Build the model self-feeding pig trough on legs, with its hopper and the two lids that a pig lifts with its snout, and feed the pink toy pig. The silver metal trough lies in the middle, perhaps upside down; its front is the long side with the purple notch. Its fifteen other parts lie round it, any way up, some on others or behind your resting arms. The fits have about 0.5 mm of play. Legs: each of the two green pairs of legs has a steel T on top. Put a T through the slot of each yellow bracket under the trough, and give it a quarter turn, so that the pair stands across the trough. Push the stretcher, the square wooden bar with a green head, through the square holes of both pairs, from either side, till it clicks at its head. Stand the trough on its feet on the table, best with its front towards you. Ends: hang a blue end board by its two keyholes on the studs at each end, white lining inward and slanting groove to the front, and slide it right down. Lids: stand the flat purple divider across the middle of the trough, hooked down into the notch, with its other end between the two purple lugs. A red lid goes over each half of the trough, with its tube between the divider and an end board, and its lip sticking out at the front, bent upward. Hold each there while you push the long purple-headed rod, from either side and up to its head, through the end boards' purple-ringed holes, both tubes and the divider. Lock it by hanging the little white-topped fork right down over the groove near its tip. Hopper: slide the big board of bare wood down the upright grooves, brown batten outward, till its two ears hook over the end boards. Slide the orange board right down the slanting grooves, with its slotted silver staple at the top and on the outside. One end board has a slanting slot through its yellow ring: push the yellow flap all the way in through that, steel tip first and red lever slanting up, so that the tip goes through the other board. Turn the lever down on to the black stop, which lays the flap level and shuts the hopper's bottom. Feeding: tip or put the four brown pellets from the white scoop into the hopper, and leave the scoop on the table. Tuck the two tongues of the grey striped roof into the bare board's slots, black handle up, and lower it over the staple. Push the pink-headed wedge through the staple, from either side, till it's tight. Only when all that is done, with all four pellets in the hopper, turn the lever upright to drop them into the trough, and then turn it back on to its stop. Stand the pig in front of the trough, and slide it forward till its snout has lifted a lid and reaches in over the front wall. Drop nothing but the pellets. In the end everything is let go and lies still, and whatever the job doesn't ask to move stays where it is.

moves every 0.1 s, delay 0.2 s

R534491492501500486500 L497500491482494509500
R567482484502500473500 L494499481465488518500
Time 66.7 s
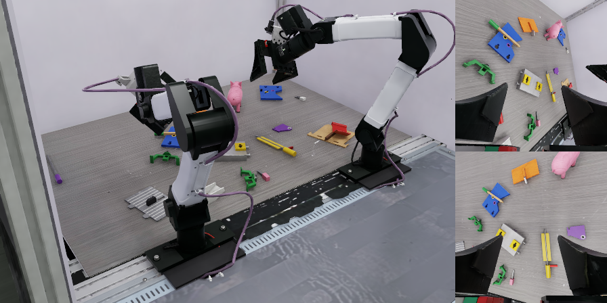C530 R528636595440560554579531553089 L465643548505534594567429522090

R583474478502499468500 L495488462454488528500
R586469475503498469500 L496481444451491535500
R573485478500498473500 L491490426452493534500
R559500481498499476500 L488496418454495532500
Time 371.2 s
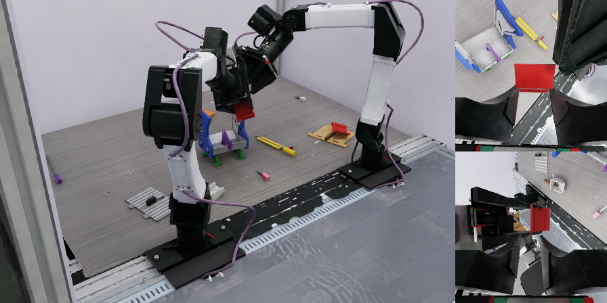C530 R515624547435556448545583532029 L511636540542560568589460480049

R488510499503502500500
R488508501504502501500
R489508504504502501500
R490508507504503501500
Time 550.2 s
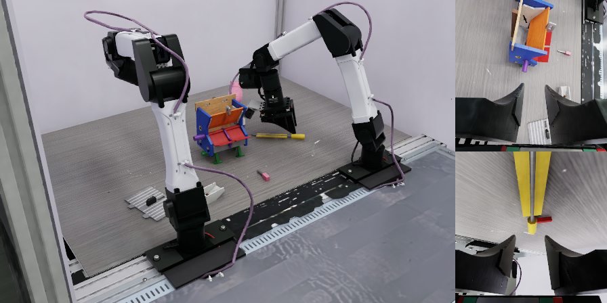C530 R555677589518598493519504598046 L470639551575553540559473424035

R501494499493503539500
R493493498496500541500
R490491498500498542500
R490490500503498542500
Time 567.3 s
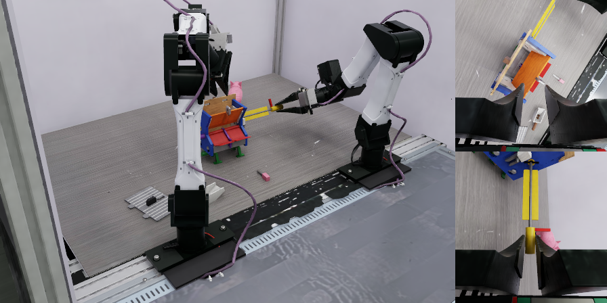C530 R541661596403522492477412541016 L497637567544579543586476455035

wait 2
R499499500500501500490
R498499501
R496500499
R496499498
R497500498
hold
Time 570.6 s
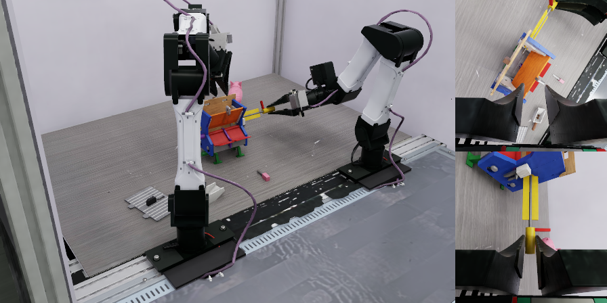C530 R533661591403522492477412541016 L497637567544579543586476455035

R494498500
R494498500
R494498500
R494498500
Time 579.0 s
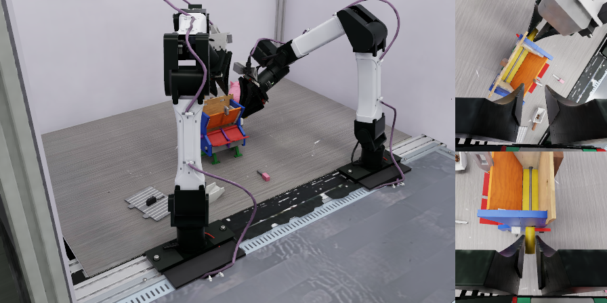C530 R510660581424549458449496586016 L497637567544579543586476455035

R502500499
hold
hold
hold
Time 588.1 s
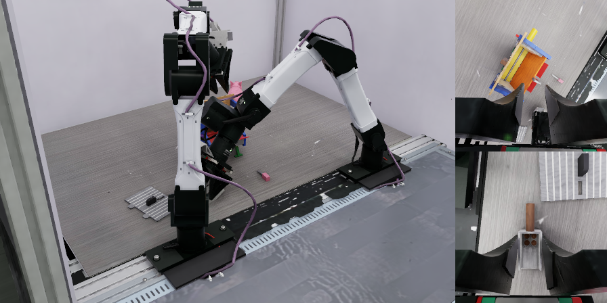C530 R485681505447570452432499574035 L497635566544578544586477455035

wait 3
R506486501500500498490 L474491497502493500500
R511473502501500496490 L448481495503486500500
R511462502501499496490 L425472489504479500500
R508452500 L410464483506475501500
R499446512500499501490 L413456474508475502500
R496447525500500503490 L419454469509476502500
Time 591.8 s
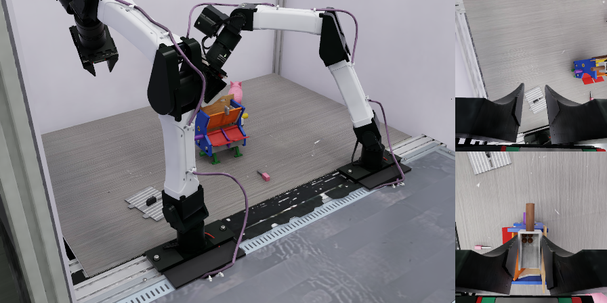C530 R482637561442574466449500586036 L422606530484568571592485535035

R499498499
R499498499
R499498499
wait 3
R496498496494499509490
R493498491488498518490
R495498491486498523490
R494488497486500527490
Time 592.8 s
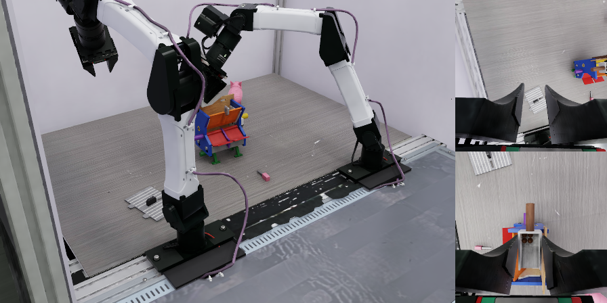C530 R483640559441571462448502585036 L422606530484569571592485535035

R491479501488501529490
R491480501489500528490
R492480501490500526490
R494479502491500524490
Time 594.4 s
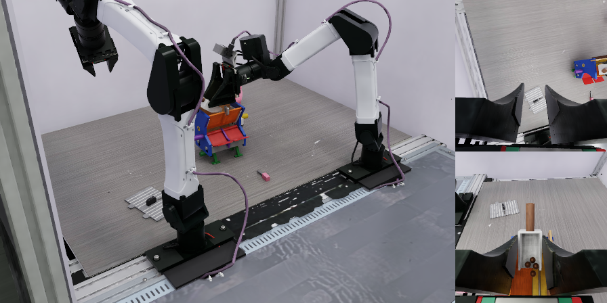C530 R486638561415508448448501585036 L422606530484569571592485535035

R501503503498502503490
R502505503
R503507503
R503509503498502499490
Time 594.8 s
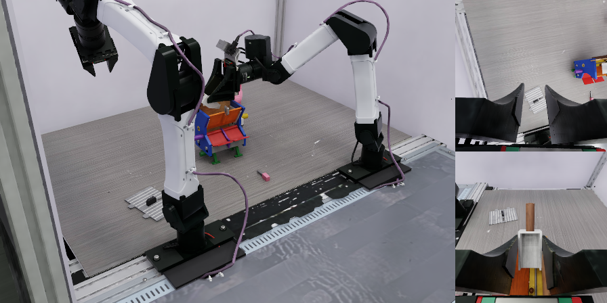C530 R485635561415503448448498585036 L422606530484569571592485535035

R502508503499502498490
R500505503
R499502502
R499502502
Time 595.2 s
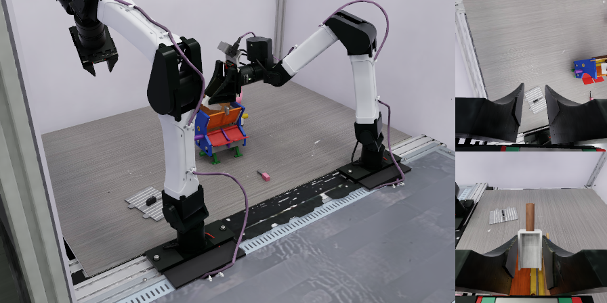C530 R486637562415503448448500585036 L422606530484568571592485535035

hold
hold
hold
hold
hold
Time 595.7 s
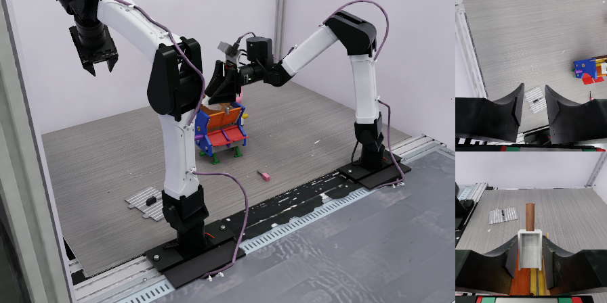C530 R486637562415503448448500585036 L422606530484568571592485535035

hold
R494496500510503490490
R489490500521505481490
R489492498525503471490
R497495491526501466490
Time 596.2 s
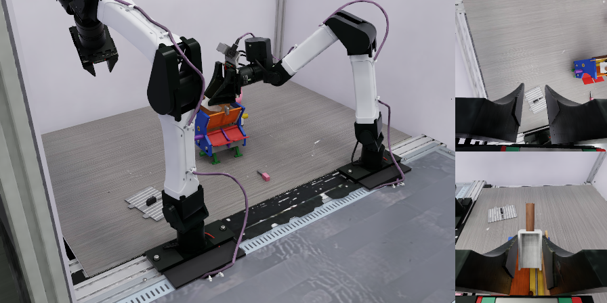C530 R484639564413512452451500587036 L422606530484568571592485535035

R509504488525499460490
R517513489523500455490
R522520487521499452490
R529520485520498450490
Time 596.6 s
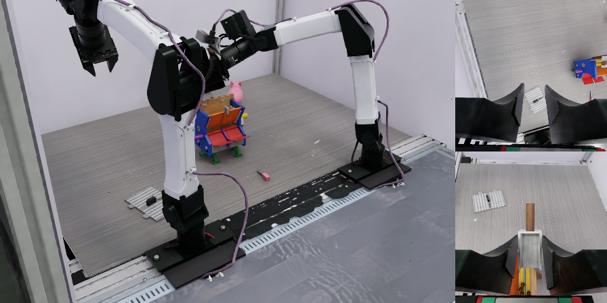C530 R477630563418542461453490588035 L422606530484568571592485535035

R530501493513498468490
R529480502506498487490
R530467513503499500490
R521451521505501510490
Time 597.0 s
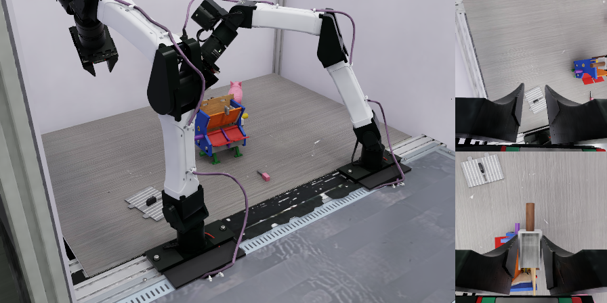C530 R478633561438572469449493586035 L422606530484568571592485535035

R511428537511504520490 L519517526500517502500
R505413547517506527490 L538534551499535504500
R498422566521510526490 L558543563499546505500
R493439582523514523490 L569540566501551505500
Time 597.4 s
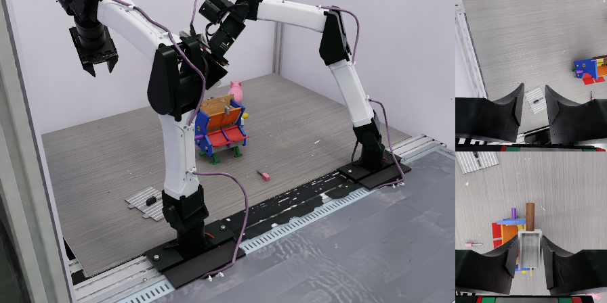C530 R483625572433570477454485587035 L425610533489569571595486528035

R488475588521517515490 L571537555502548505500
R484506588518518508490 L572534548504547506500
R477533577512518504490 L578535539504546505500
R472553567507517501490 L581536534504545504500
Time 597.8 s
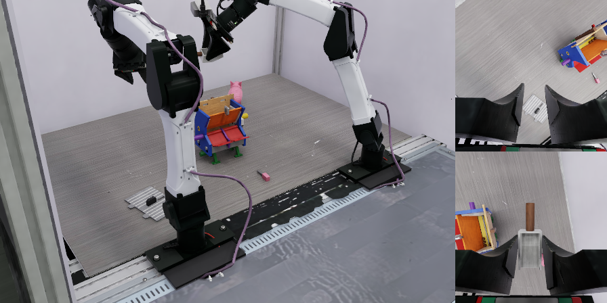C530 R484615597422562503473462589035 L447621551521571568598491480035

R469566548501513499490 L577533524504541502500
R466566535498510500490 L572528516503537502500
R461566502492503501490 L557518509503529501500
R456567474487496502490 L546510506503523501500
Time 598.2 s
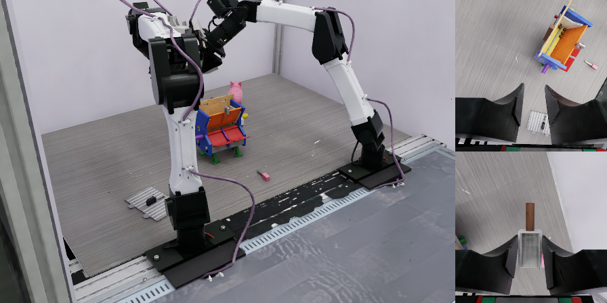C530 R478638615428568515482462591035 L472631559544570556581496442035

R459562450481492502490 L529507503502515500500
R459556434477488503490 L517507502500509499500
R463542422476486503490 L509507501499506498500
R469530421476486504490 L507507500498504497500
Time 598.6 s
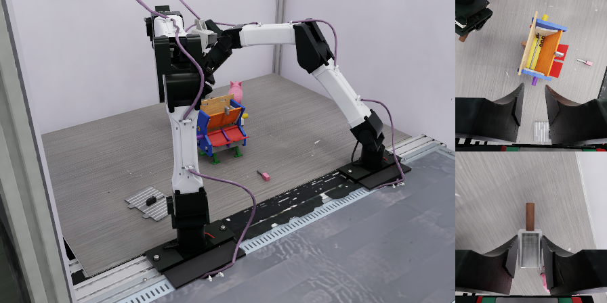C530 R470663609433574504480476595035 L481632561550570551571501430035

R475517432480488504490 L508507500498504497500
R478509443483490505490 L508507500498504497500
R482512461488493506490 L507507500498503498500
R485518473492495506490 L505506499498503498500
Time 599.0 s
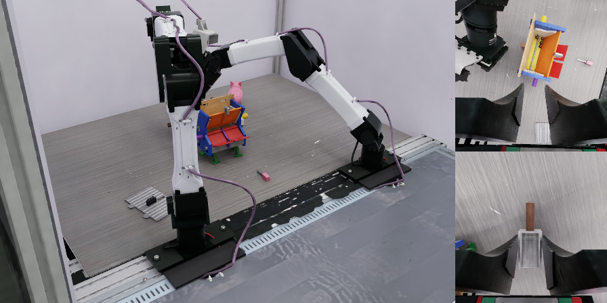C530 R464674591435574484469493595035 L482632561551569551570500429035

R489517481494496505490 L504503498
R491513484495496504490 L502501498
R492505490495498504490 L501500498
R495503496495499503490 L500500498
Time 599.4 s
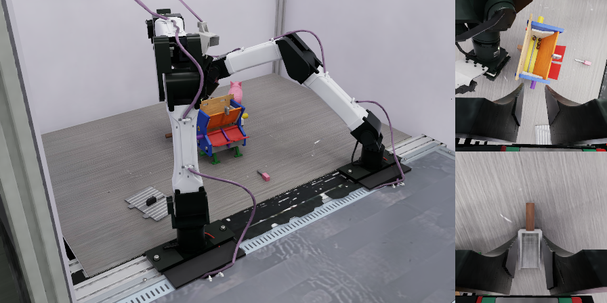C530 R463681588435573481468497595036 L483633562554569549568499427035

R496503495495499503490 L500500498
R496503493496498502490 L500500498
R496503492496498502490
R497502492496498502490
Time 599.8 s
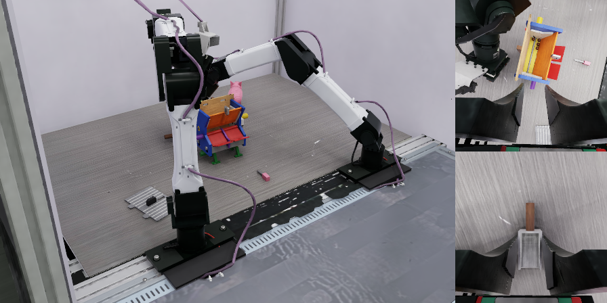C530 R463681588434572480468496595036 L483634561554569548568498427035

R497503492496498502490
R497503492496498502490
R498502492496498501490
R499502493497499500490
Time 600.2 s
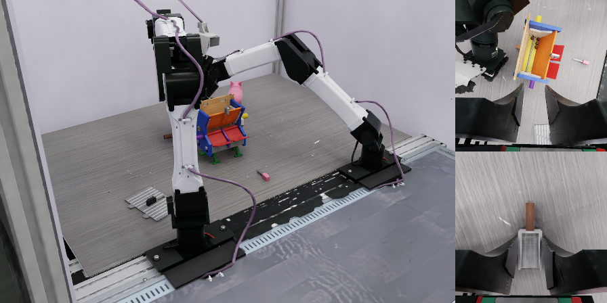C530 R462681588433571480467496594036 L483634561554569548568497427035

R500502495
R500502496
R501502497
R501502498
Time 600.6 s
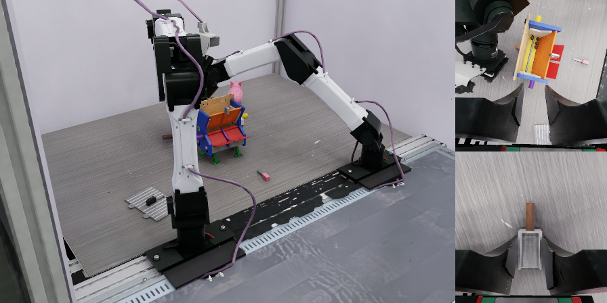C530 R462681587432570478467498594036 L483634561554569548568497427035

R502502499
R502502500
R502502500
R502502500
R502502500
R502502500
R502502500
R501502499
R501502499
R501502500
R502502500
R502502500
R502502500
R501502500499500499526
R501502500499500499526
R501501499499500500525
R497494501
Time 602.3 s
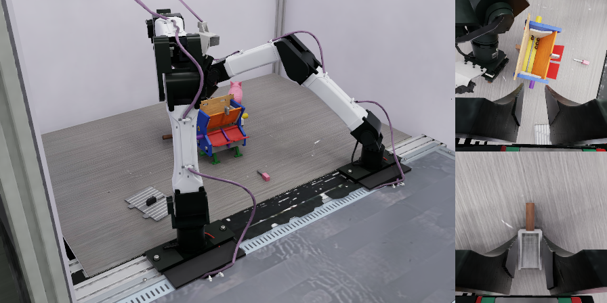C530 R463683587434571476467500594058 L483633561554569548568498427035

R497494502
R497494502
R497494501
R502490502501500502500
R507485503501499501500
R512481504
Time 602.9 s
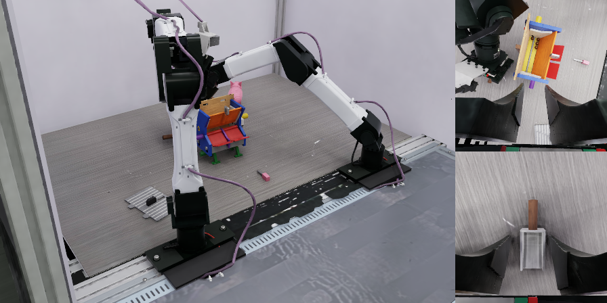C530 R463683586434571476467501594060 L483633561554569548568498427035

R517477505
R520470509
R519464513502501502500
R512464512503500504500
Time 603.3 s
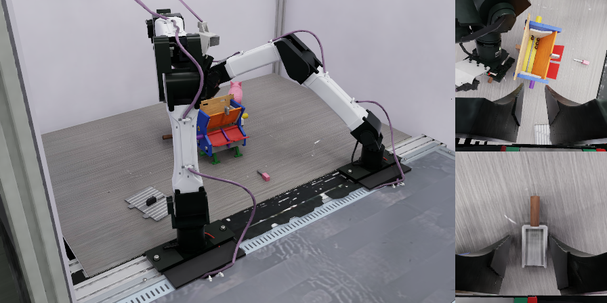C530 R466683586435572475467503594060 L483633561554569548568498427035

R505465509503499506500
R498467506504498507500
R496470503504498506500
R496471503503498506500
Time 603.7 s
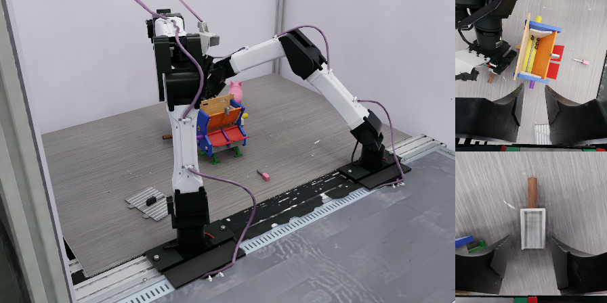C530 R470681589436573476469504595060 L483633561554569548568498427035

R496471503503498506500
R496472503503498506500
R496477503503498505500
R497487503502499503500
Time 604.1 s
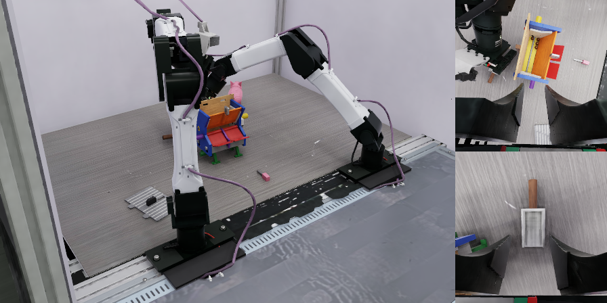C530 R470677589435572477468502595060 L483633561554569548568498427035

R499498502
R499504502
R499504501
R499504501
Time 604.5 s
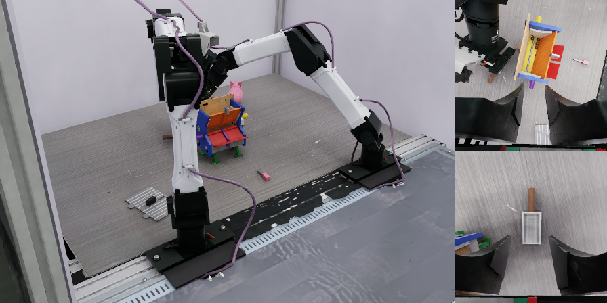C530 R469673589433570477467499594060 L483633561554569548568498427035

R498504501
R499504501
R499504501
R500506500
R500507500
R500507500
R500506500
R500506500
R500504500
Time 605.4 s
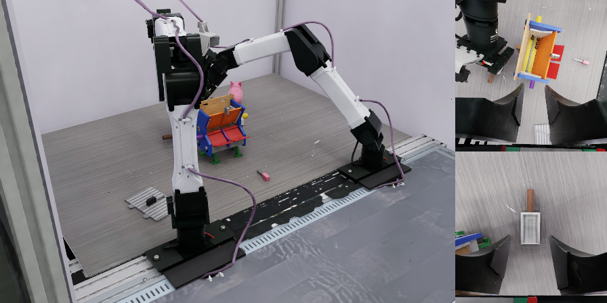C530 R469673590433570477467499594060 L483633561554569548568498427035

hold
hold
hold
R491488510506500507500 L467503498499490508500
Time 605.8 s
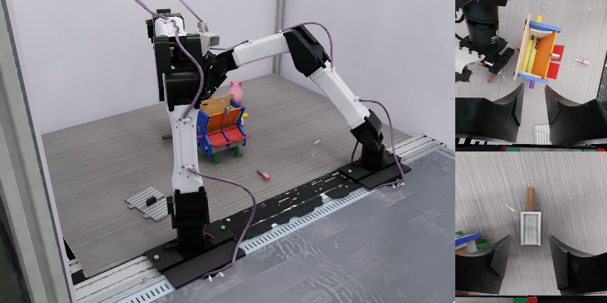C530 R469674590433571477467499594060 L483633561554569548568498427035

R481478520513500513500 L434505496498480515500
R475467526518500517500 L414507491497474518500
R473458529521500520500 L403506486496471519500
R469440524525499524500 L409504480495472518500
R465424518528497528500 L416503475495474517500
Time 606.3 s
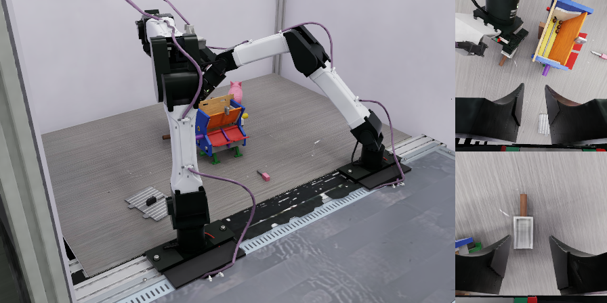C530 R465671593427567482466488593060 L463636560534577554581505442035

R466401516532497532494 L421501470494475516500
R469385516534498535494 L423500466494475515500
R476376506534498535493 L433498466494478513500
R483374497533499534500 L442497467495480511500
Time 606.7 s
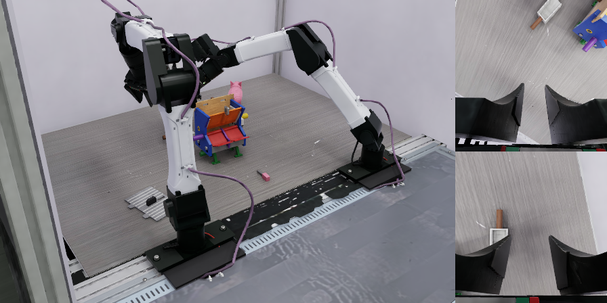C530 R457655600415552494470460587055 L439638553508583555592515463035

R493379483529499531495 L458496474497485508500
R499384474525498529500 L468495479498489506500
R507394459520496526495 L481495486499493504500
R512402449515495524500 L489495491500495503500
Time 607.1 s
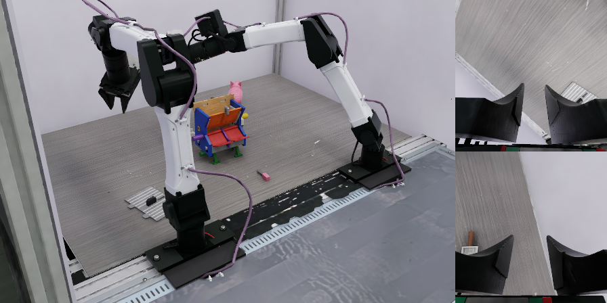C530 R452624597404527501482433572050 L424639545493586551595521477035

R519422431507491518495 L494494494501497502500
R521436417500487514500 L495494495501498502500
R525465408493484504495 L496494495501498502500
R526488404487483497500 L496494495501498502500
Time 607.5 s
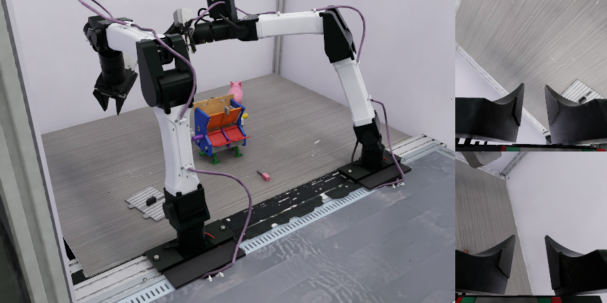C530 R455603579401512494487424564045 L423639544491586550595522479035

R526513405484482489495 L496495496
R526531408481481483500 L497495496
R522552414480482478495 L499495497
R519566418480483474500 L500497499
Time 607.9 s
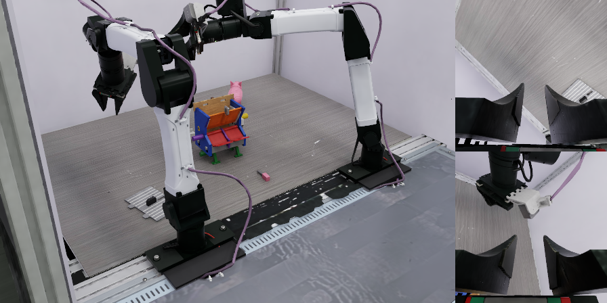C530 R460601551405514474471433568040 L422638543489586550595523480035

R517572425481485473495
R514575428481486472500 L500503501
R506576435482487474500 L500503501
R500572441483488475500 L500504501
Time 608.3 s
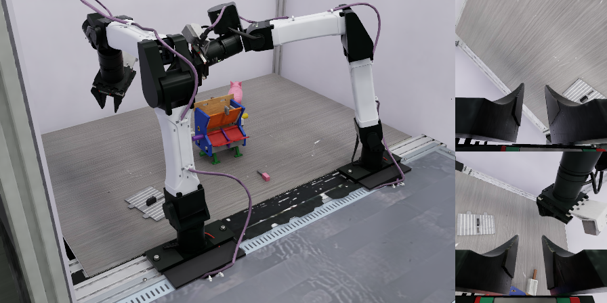C530 R464618529415528455447454571035 L421636542488585551595525481035

R494572449485490479500 L500503501
R490569455486491482500 L500503501
R488566463488493486500 L500503501
R486563468490495489500 L500503500
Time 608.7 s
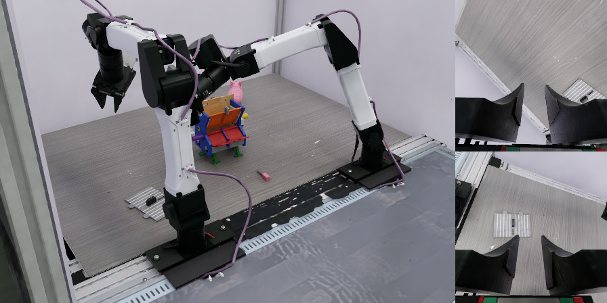C530 R462645514430542443431481570035 L421636542488585551595525481035

R487555482492497491500 L500503500
R487547493494499493500 L500503500
R489532491496499496500 L500503500
R490521486498499499500 L500503500
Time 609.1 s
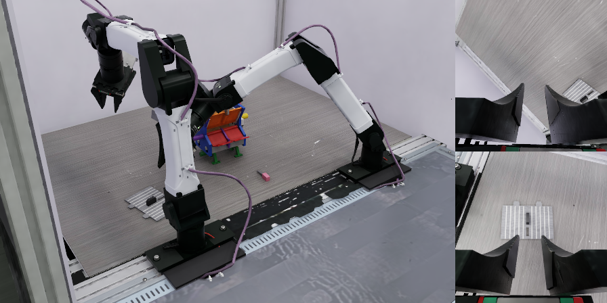C530 R459669510439549438428498569035 L421636543488585551595525481035

R493506485 L500503500
R494496489499499504500 L501503500
R496491490499499504500 L501503500
R495490490499499505500 L500503500
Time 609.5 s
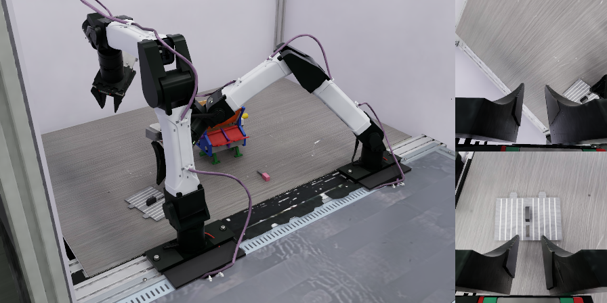C530 R458677509441551438428502570035 L421636543488585551595525481035

R496491491499499504500 L501503500
R496491490499499504500 L501503500
R497492492499499503500 L501502500
R498493494
